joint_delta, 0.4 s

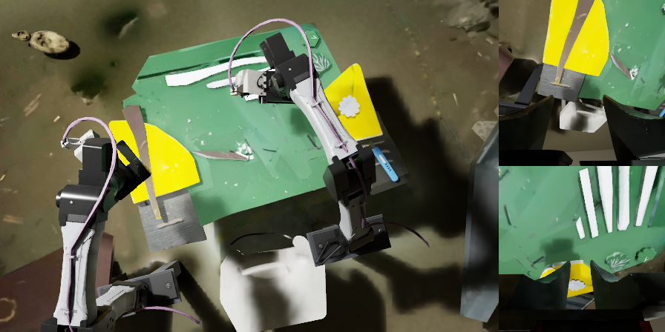R joints 13 124 115 -72 -8 -63, 432 -222 118, 12 17 -98, 97 -24 7, 30. L joints -19 89 94 -75 -5 -43, 294 199 227, 34 -3 -94, 38 -91 17, 76. Camera 163 -63 1210, 9 -2 -100, -25 -97 -1

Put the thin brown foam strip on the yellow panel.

R422273410458538817540 L359664517552473074487
